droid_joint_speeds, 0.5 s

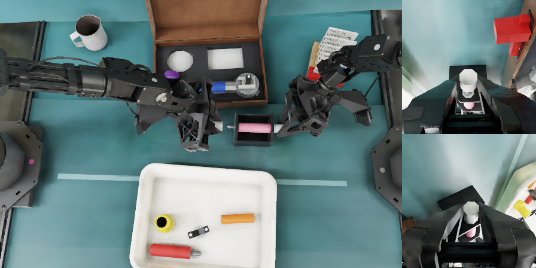R joints -42 5 50 60 48 99, 88 -171 48, -42 50 -75, -87 2 50, 17. L joints 14 21 17 -19 25 -148, 93 -23 47, -2 -49 -87, 100 -5 1, 19. Camera -159 -11 792, 30 3 -95, 2 -100 -2

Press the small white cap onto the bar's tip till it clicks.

[0.00, 0.00, 0.00, 0.00, 0.00, 0.00, 1.00, 0.00, 0.01, -0.03, 0.01, 0.02, -0.02, 1.00]
